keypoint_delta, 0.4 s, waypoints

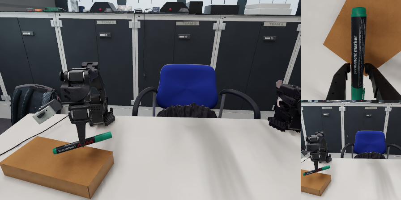R -160 279 373, 3 97 -25, -32 24 92, 16. Camera 387, 1 41 91, 100 -1 0

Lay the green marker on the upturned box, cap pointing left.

R459502501484505513498500508
